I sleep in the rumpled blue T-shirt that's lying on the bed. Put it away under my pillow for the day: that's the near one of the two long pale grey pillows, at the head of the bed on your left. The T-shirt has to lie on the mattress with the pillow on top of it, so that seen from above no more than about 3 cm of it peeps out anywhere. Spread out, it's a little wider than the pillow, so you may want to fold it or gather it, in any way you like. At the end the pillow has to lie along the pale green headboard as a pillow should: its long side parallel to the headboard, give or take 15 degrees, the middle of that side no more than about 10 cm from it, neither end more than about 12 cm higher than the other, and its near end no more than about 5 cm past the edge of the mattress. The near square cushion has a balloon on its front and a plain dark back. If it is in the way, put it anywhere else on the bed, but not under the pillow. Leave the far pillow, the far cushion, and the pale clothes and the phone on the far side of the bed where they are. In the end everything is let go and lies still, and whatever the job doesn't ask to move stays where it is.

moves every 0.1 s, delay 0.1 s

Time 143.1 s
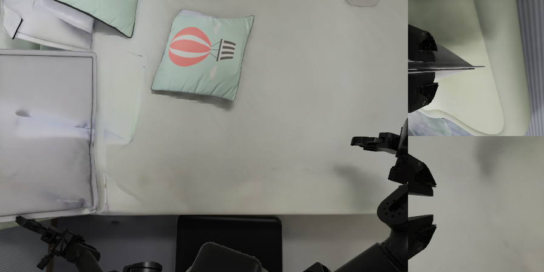C580 R621780285465593510410463524028e607683226 L284788215425459552547412499017e393757163

L500500502500500500540
L501499501500500500528
L501500500500500500515
L500499501500501500507
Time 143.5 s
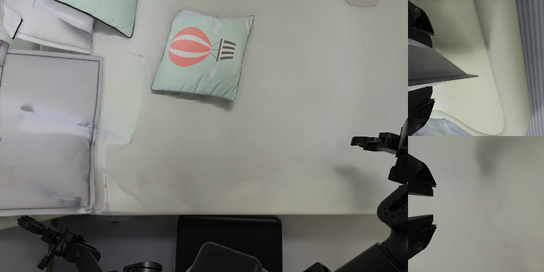C580 R621780285465593510410463524028e607683226 L284789215425460552547412499061e393757162

hold
L500497502
L501498502
L500500500
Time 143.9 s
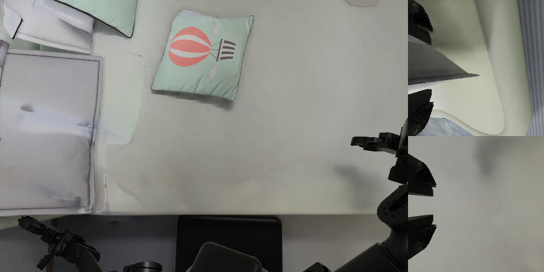C580 R621780285465593510410463524028e607683226 L284788215426459553547412499065e393757162

L500502498
L500501499
L504501486
L509502472
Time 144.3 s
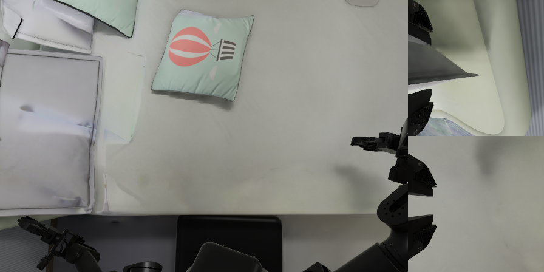C580 R621780285465593510410463524028e607683226 L284788214426460553547412499065e393757161

L510503462
L506502477
L509500479
L515499474500501500500
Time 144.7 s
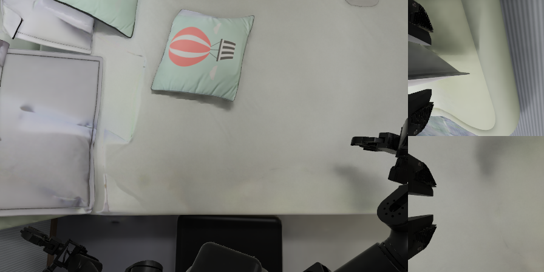C580 R621780285465593510410463524028e607683226 L288789204425460553547412499065e396756152

L517502466498500500500
L524499478496502499500
L532495490495504497500
L536495493494504497500
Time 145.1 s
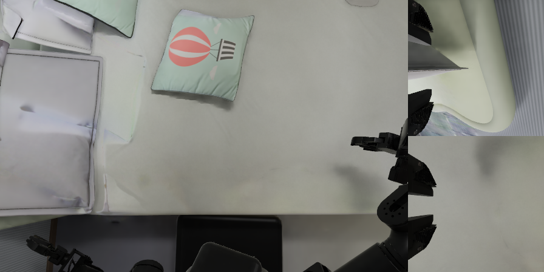C580 R621780285465593510410463524028e607683226 L297789195426463556545411500065e402753139

L536495493493504497500e528485461
L536495495493504497500e527484466
L532493493495503498500
L520496496497502499500
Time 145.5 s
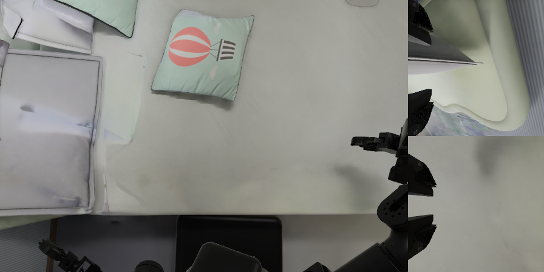C580 R621780285465593510410463524028e607683226 L311787193428471563542409506065e412747124

L517498497497502499500
L518499498496502498500
L517500496497502498500
L514499497498501499500e499484490
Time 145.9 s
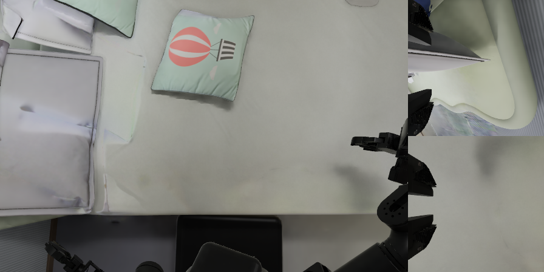C580 R621780285465593510410463524028e607683226 L319786192430475567540409509065e416742118

L511499499498501499500e495485492
L510500501498502499500
L508500499
L507500499498501499500
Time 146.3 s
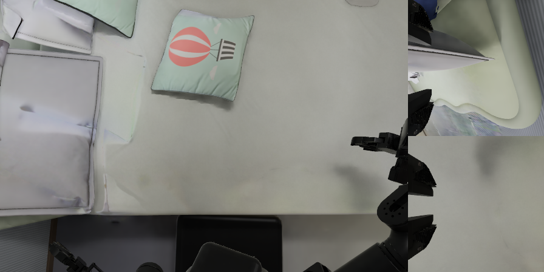C580 R621780285465593510410463524028e607683226 L323786192430478568539409510065e415737115

L508500498e496489495
L507500498e495488496
L505500500
L503500500
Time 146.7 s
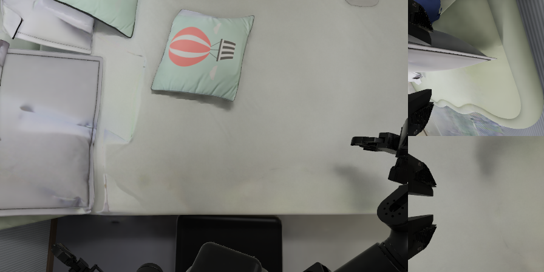C580 R621780285465593510410463524028e607683226 L326786191431480569538408511065e415734113

hold
hold
hold
hold
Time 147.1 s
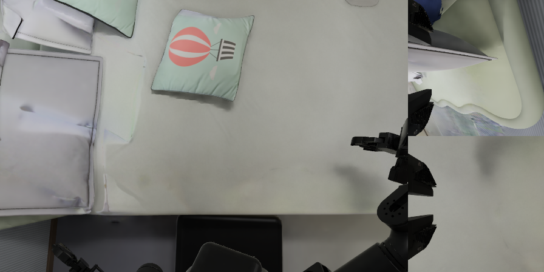C580 R621780285465593510410463524028e607683226 L326786191431480569538408511065e415734113

hold
hold
hold
hold
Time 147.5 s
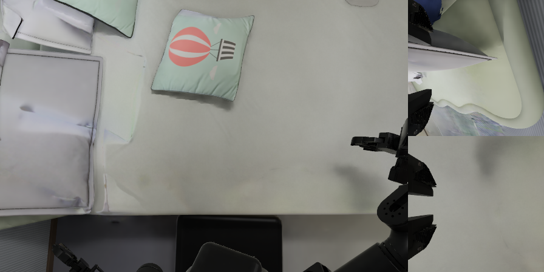C580 R621780285465593510410463524028e607683226 L326786191431480569538408511065e415734113

hold
hold
hold
hold
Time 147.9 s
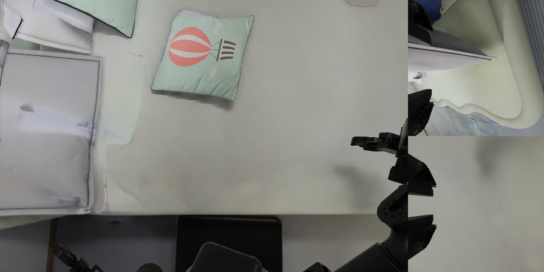C580 R621780285465593510410463524028e607683226 L326786191431480569538408511065e415734113

done
